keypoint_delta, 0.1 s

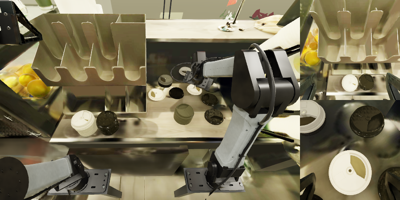R 282 476 551, 33 75 57, 87 0 -50, 98. L -295 109 277, -2 61 79, 100 0 2, 98. Camera 548, 1 75 66, 100 -1 0

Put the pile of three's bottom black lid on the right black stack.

R546505546539496506517498461 L500500500500500500500500500
